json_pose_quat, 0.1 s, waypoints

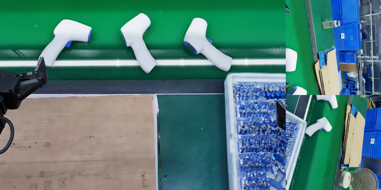R 376 -321 182, 79 19 -58, 25 -97 2, 107. L 477 233 174, 94 -17 -31, -19 -98 -3, 107. Camera 145 -5 841, 33 -2 -94, -1 -100 1
{"right": {"position": [0.376, -0.321, 0.182], "rotation": [0.046, -0.882, -0.115, -0.455], "gripper": 0.107}, "left": {"position": [0.477, 0.233, 0.174], "rotation": [0.043, 0.803, -0.089, 0.588], "gripper": 0.107}}

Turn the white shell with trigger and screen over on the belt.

{"right": {"position": [0.427, -0.282, 0.182], "rotation": [0.052, -0.886, -0.121, -0.445]}, "left": {"position": [0.497, 0.233, 0.134], "rotation": [0.054, 0.828, -0.135, 0.542]}}
